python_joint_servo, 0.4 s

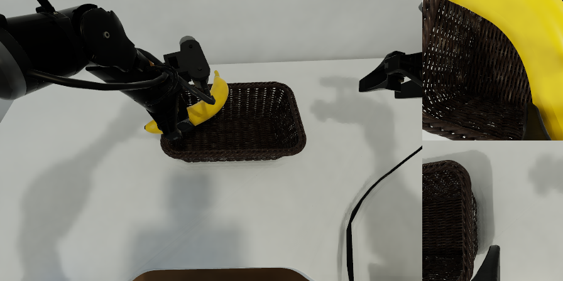R joints -11 79 -59 27 53 -20, 336 -271 202, 48 25 -84, 2 -96 -27, 70. L joints -30 96 -72 -19 50 56, 323 71 151, 19 -35 -92, -95 -30 -8, 36. Camera 56 11 486, 54 3 -84, 0 -100 -3
right.servo_j([-0.189, 1.371, -1.024, 0.478, 0.926, -0.353])
right.gripper.move(0.070)
left.servo_j([-0.528, 1.682, -1.249, -0.325, 0.867, 0.983])
left.gripper.move(0.036)

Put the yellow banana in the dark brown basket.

left.servo_j([-0.539, 1.867, -1.479, -0.414, 1.010, 1.348])
left.gripper.move(0.000)
